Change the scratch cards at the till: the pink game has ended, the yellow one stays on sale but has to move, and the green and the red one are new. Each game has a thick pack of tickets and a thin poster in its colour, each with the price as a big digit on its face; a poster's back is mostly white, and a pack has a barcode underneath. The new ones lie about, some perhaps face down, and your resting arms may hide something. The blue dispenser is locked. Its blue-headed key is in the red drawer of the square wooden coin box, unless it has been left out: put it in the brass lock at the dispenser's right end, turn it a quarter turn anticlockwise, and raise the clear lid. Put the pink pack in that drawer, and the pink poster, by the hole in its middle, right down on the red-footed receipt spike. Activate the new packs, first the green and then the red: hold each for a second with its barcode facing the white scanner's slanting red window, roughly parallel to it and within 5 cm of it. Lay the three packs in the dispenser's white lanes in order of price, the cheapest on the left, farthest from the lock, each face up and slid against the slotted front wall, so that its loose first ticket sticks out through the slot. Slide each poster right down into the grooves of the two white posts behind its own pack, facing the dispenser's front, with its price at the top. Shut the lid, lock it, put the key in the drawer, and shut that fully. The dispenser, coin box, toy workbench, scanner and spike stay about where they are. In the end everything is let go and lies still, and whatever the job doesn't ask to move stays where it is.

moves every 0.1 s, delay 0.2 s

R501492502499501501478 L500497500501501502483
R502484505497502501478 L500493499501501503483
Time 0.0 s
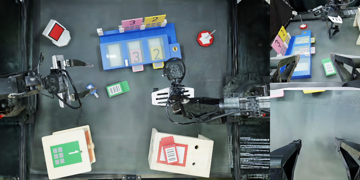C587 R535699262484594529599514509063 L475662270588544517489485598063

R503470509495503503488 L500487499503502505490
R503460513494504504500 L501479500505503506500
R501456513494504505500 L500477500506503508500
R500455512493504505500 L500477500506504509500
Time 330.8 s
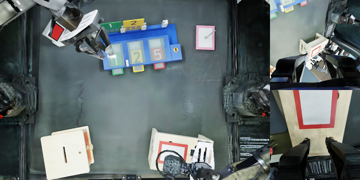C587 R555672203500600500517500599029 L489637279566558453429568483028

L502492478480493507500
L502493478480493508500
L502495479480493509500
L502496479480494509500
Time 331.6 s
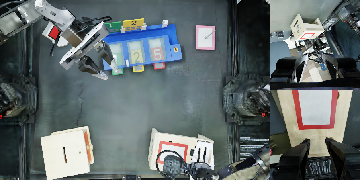C587 R555672203500600500517500599029 L492635265565546439424533444028

L502500479480494510500
L502501479480494510500
L503503479480495511500
L503504479480495511500
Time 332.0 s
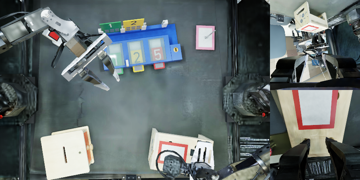C587 R555672203500600500517500599029 L493636259564540435426511434028

L503505479480495512500
L503507479480495512500
L503508480480495513500
L503511480479495513500
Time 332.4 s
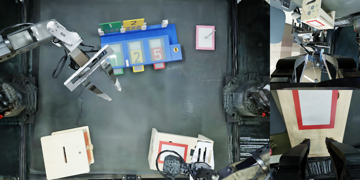C587 R555672203500600500517500599029 L494638252564533431431485429028

L504513480479496514500
L504513480479496514500
L504515480479496515500
L503516480479496515500
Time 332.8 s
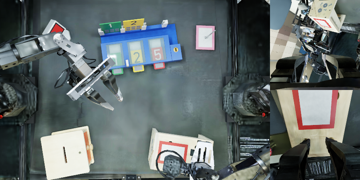C587 R555672203500600500517500599029 L495642245563526427439459432028

L503517480479496515500
L504518480479496515500
L504519480479497515500
L503520481480497516500
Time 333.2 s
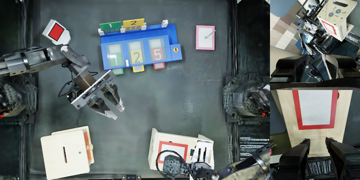C587 R555672203500600501517500599029 L497648238563518424453432444028

L503521481480497516500
L503522480479497516500
L503523480479498516500
L503524480479498516500
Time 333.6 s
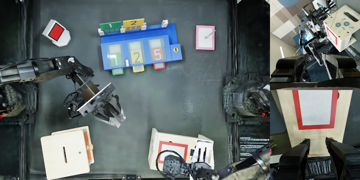C587 R555672203500600501517500599029 L498654232563513423466416458028

L502525481480498516500
L502522482481498515500
L501517487485499511500
L501514490488499509500
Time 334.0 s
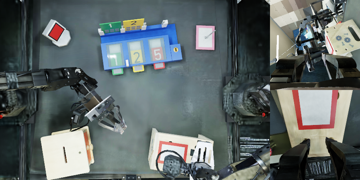C587 R555672203500600501517500599029 L499663225563506422483404479028

L500513492489499508500
L500512492490499508500
L499511492492500507500
L499508493493500506500
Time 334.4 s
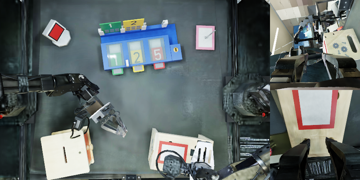C587 R555672203500600501517499599029 L500667222563503423491401488028

L499507496494500505500
L499506496494500504500
L499506496494500504500
L498506495494500504500
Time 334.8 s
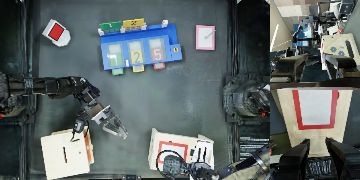C587 R555672203500600501517499599029 L500669221563502423495400494028

L498506495495500504500
L498504497496500503500
L498502499497500503500
L498501500497500502500
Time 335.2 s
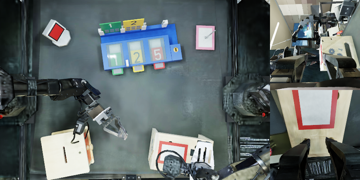C587 R555672203500600501517499599029 L501671219564501423497400497028

L498502500
L498502500
hold
hold
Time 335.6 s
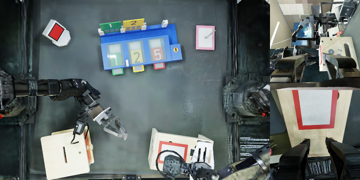C587 R555672203500600501517499599029 L500671219564500423498400498028

hold
hold
R499501500
R500503499
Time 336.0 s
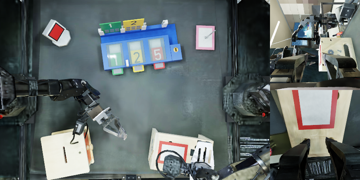C587 R555672203500600500517500599029 L500671219564500423499400499028

R501505499
R501507499
R501507499
R501507499
R501508499499500499500
R500507499
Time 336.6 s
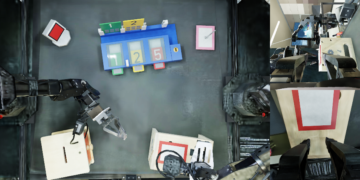C587 R555674203500600500516500599029 L500671219564500423499400499028

R500507500
R499507500
R500507500
R500507501
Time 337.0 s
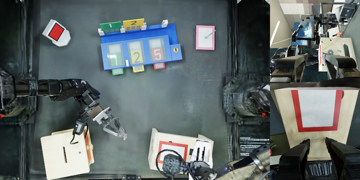C587 R556676203500600500517500599029 L500671219564500423499400499028

R500507501
R499507501
R500500500
hold
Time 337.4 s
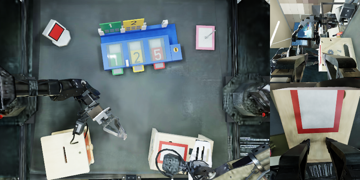C587 R556677203500600500517500599030 L500671219564500423499400499028

hold
R500499501
R500498501
R500497501
R499497500
R498497499
R496497499
R496499499
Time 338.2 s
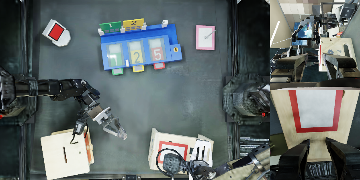C587 R556677203501600500517499599030 L500671219564500423499400499028

R493501499
R492502499
R490501500
R488500500
R490500501499501502500
R490502501
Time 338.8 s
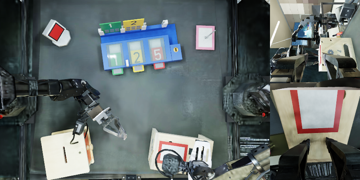C587 R555677202501600500516500599030 L500671219564500423499400499028

R489502502
R488501503
R487500503
R486499504
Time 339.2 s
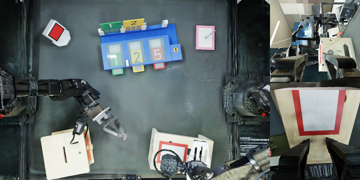C587 R553677202501600499516501599030 L500671219564500423499400499028

R487498504
R489499504
R489499504
R489499504
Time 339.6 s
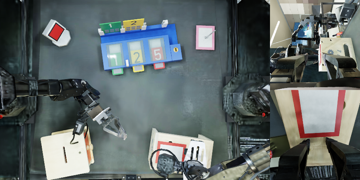C587 R551677203501600499517501599030 L500671219564500423499400499028

R487499504
R489498503
R489498504
R489499503
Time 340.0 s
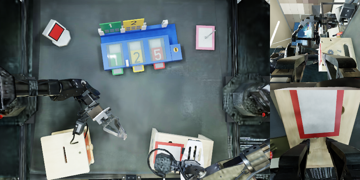C587 R549677203501600499517500599030 L500671219564500423499400499028

R487498504
R489499503
R489498504
R489500504
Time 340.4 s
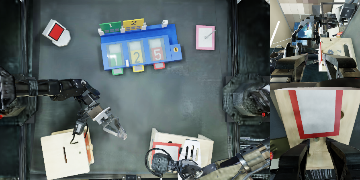C587 R548677203501600499517500599030 L500671219564500423499400499028

R487499504
R489499504
R489499504
R488499504
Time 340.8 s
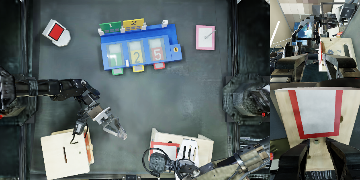C587 R546677203501600499517500599030 L500671219564500423499400499028

R487499504
R488499504
R490498504
R492498503
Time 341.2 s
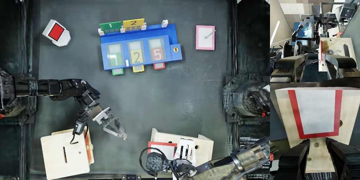C587 R544677204501600499517500599030 L500671219564500423499400499028

R493498503
R494498503
R494498503
R500500500500500500500
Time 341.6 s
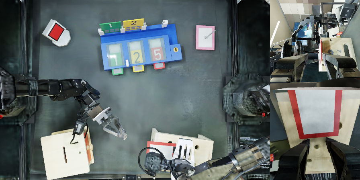C587 R543677204501600499517500599030 L500671219564500423499400499028

R500500500
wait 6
R502496499 L506495498
R503494498 L511490496500499500500
R504484500501500501500 L523494492501497499500
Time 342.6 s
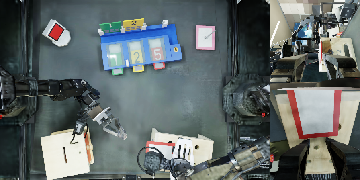C587 R543677204501600500517500599030 L501671219564501423500400500028

R505474500502501502500 L532500489501496498500
R502468503506503504500 L533512486500497499500
R498467506509504506500 L530520484500497499500
R495472510513505507500 L523514486
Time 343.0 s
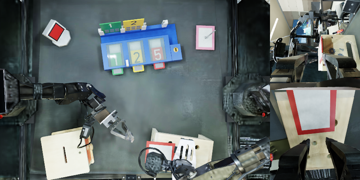C587 R544672205500600504518496598030 L509673216566501425501400499028

R493478513516507508500 L516504487
R492481515518507509500 L510497493
R491484515519507509500 L506495497
R491485516520507509500 L504495500
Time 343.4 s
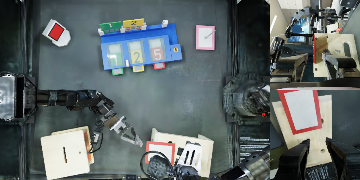C587 R541664210493597522527481594030 L514677212568501426502400500028

R491485517520508509500 L503496500
R491485516520508509500 L502497500
R491484516519508509500 L502498500
R491484517520508509500
